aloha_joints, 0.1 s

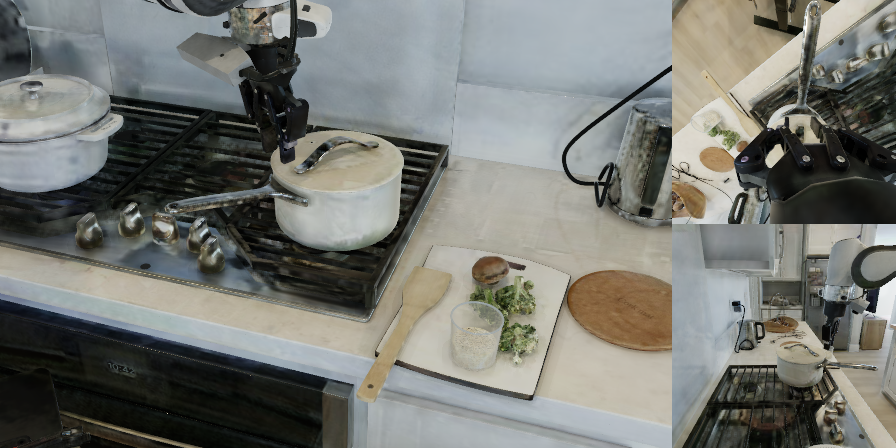R joints 16 1 1 -108 -3 114 5, 561 160 214, 6 -2 -100, -19 98 -3, 41. Camera 198 -799 724, 36 77 -53, 90 -43 0
[0.278, 0.026, 0.016, -1.894, -0.054, 1.984, 0.095, 0.47]

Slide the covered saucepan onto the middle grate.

[0.285, -0.006, 0.023, -1.944, -0.024, 1.983, 0.115, 0.47]
